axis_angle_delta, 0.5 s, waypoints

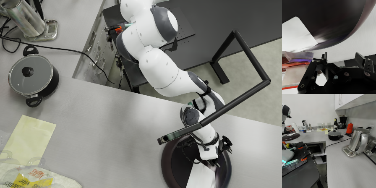R 800 65 110, 65 37 -66, -38 91 13, 81. Camera 639 -290 1005, -30 13 -95, 38 92 0

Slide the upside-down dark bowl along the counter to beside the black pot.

position: 9.8 5.9 -5.6; rotation: -0.89 0.17 0.41 9.5; gripper: 8.1
